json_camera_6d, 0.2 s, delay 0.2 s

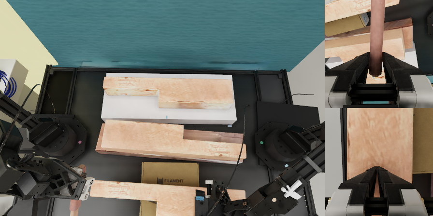R 117 313 690, -50 28 82, 6 -93 36, 0. L -209 170 540, 21 28 94, -92 -26 28, 17. Camera 915, 0 -35 -94
{"right": {"position": [0.117, 0.313, 0.690], "rotation": [-0.866, -0.228, -0.446, 0.060, -0.931, 0.359], "gripper": 0.000}, "left": {"position": [-0.209, 0.170, 0.540], "rotation": [-0.320, 0.925, -0.204, -0.924, -0.258, 0.282], "gripper": 0.017}}

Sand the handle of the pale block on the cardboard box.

{"right": {"position": [0.123, 0.316, 0.704], "rotation": [-0.882, -0.211, -0.422, 0.061, -0.938, 0.341], "gripper": 0.000}, "left": {"position": [-0.197, 0.140, 0.570], "rotation": [-0.064, 0.897, 0.437, -0.991, -0.108, 0.077], "gripper": 0.000}}
